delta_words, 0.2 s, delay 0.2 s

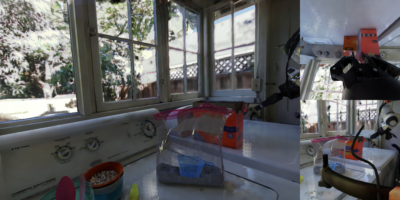R 527 125 703, -50 61 62, -76 2 -64, 29. Camera 310, 0 8 100, 100 6 0

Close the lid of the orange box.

R right 10 down 29 away 32 cw 3 tipleft 1 open 1
